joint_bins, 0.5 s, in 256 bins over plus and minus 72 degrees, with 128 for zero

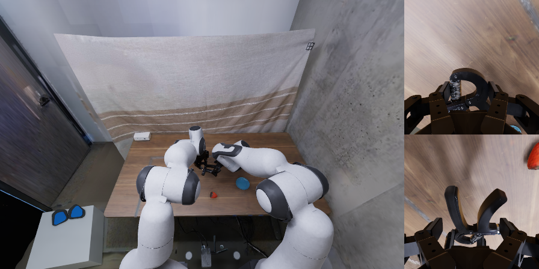R joints 14 18 5 -125 53 150 38, 566 -12 145, 15 49 -86, -94 33 3, 80. L joints -17 29 3 -103 -13 126 -98, 603 64 127, -13 -13 -98, 73 -69 0, 53. Camera -49 72 1097, 70 -1 -71, -3 -100 -1

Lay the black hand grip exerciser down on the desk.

125 130 124 135 120 118 127 102 128 128 128 128 128 128 128 42
